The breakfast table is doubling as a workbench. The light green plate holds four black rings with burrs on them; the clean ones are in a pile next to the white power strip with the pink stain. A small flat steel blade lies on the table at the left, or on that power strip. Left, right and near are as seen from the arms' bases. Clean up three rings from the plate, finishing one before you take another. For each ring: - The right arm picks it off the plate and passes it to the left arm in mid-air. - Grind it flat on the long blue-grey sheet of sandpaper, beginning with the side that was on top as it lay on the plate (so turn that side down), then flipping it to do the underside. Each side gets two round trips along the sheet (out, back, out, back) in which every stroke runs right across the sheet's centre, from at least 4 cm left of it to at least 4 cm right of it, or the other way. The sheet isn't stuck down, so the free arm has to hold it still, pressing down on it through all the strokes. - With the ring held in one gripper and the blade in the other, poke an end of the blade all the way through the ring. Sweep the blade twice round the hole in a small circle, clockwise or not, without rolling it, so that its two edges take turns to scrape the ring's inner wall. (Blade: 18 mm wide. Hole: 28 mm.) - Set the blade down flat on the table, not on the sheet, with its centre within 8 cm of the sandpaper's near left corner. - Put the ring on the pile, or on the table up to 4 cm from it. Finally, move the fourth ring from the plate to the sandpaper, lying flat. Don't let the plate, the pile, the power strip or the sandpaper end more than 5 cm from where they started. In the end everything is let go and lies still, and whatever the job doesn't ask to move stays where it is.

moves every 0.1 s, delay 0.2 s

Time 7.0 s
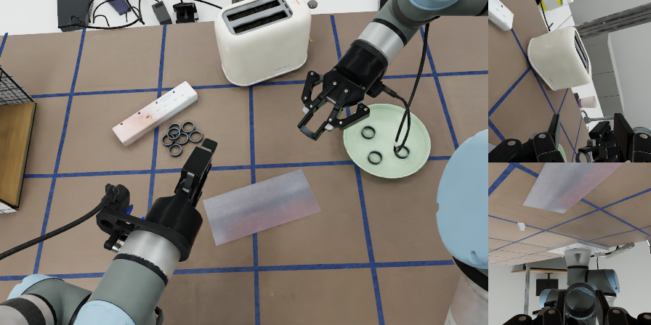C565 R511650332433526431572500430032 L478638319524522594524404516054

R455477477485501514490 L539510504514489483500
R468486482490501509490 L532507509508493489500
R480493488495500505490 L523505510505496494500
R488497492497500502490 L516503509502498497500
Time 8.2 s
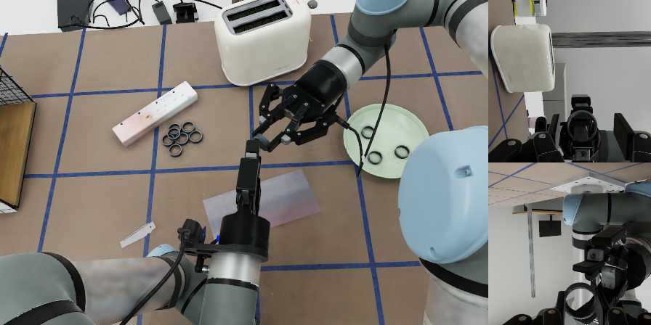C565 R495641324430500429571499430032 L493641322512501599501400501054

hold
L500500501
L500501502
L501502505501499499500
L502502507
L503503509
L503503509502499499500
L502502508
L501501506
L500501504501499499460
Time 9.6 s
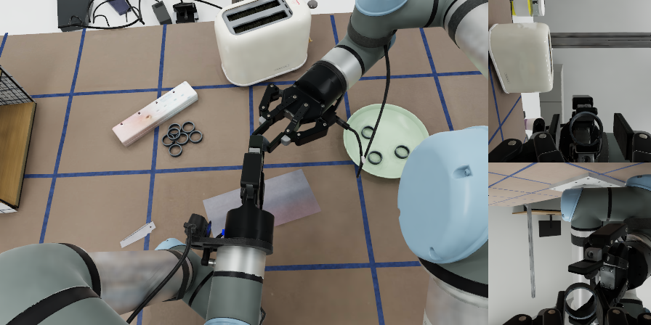C565 R495641323430500429571499430032 L494642325511499599499400499046

L500499500500500500469
L500499500500500500469
L500499500500500500469
hold
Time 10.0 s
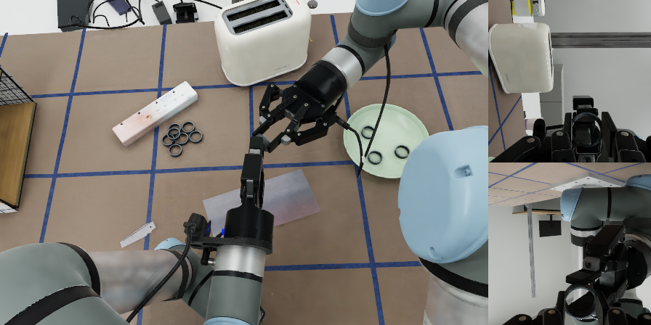C565 R495641324430500429571499430032 L494643325511499599499400499031

hold
R499500500500500500523
R499500500500500500523
R500500500500500500523 L499500500
R500500501500500500523 L499500499
R503501503501500501518 L497501497500500501490
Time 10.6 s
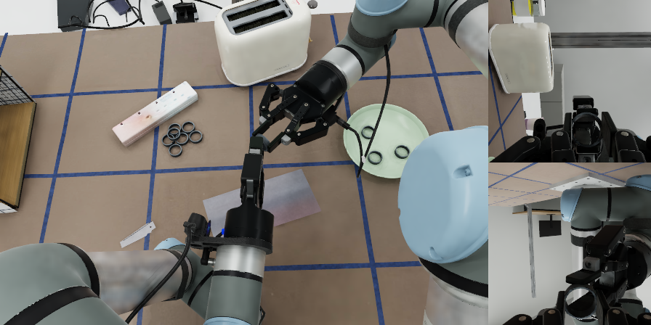C565 R495641324429500429571499429034 L494643325511499599500400499031

R506502506 L496504495499500502490
R511507509505497503500 L493510493496502507490
R515513512509495504500 L490517491492503512490
R518524512517491507500 L489528490487506521490
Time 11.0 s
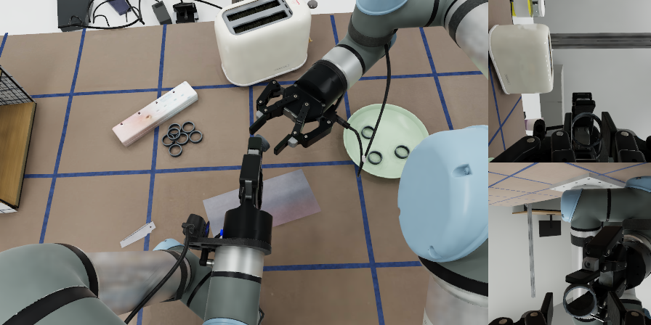C565 R496641324430500429571500430054 L493643324511499599500400499031

R520533512524487510500 L488537490483508528490
R520543509531483514500 L488545490479510534490
R520551507536480516500 L488551490476511538490
R519556506539478518460 L488555490475512540490
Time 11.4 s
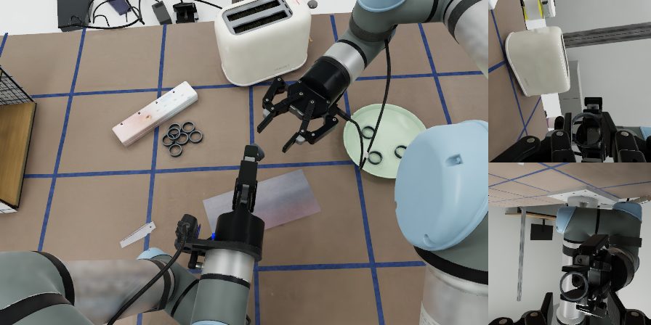C565 R500646327434505425575512435054 L491648322514510598515401508031

R518559505541477518460 L488557490474512542490
R518560505541477518460 L488558490473512543490
R518560504542477519490 L487558490473513543490
R518560504542477519460 L487558490473513543490
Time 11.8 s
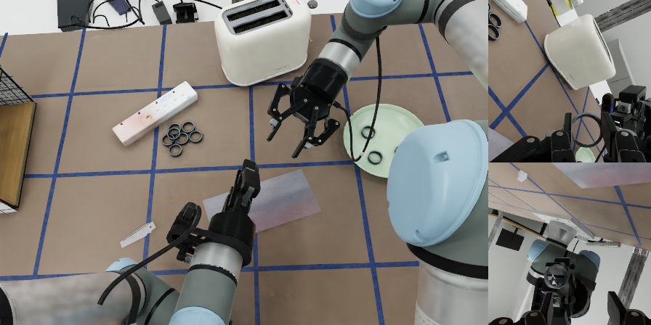C565 R505659328446522419581541457048 L488660320516534593547415524031

R518558505543476519475 L486558490473513543490
R518558505542476519486 L486557490473513543490
R517558505542476518486 L486556491473512543490
R516558505539478517500 L488555491475512540490
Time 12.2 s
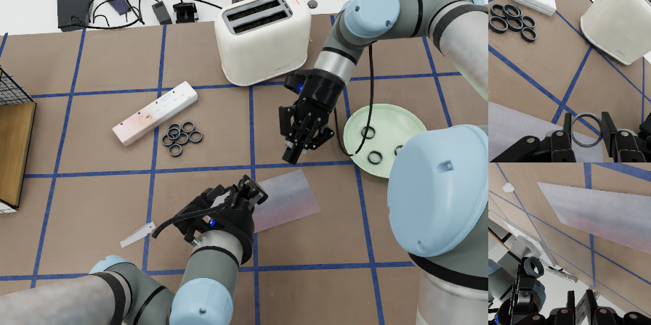C565 R509674329456543421577563491009 L485674318508559581576444533031

R515557504537480516500 L489554491477511537490
R512553503530484513500 L491551493481509530490
R509549503524487510500 L493549494485507524490
R507539502516492507500 L495541496490505516490
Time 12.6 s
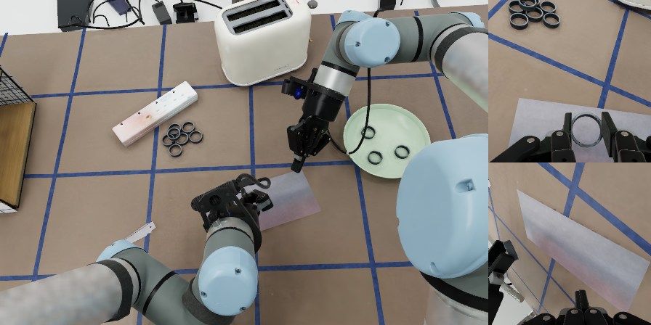C565 R513689330463562431566570527000 L482687317492574567592480533031

R504531501510495504500 L497534497494503510490
R502521501505497502500 L499524498496502506490
R501513500503498501500 L500516499498501503490
R501508500 L500510499
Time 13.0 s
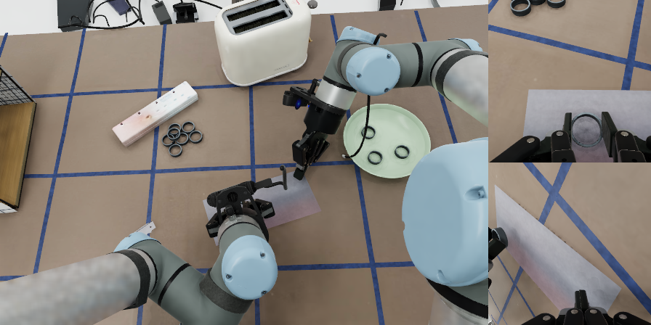C565 R515699331464570439558569544000 L480698316483578560596499530031

R500505499 L501506499
R500503499 L501504499
R500502499 L501503499
L501502500
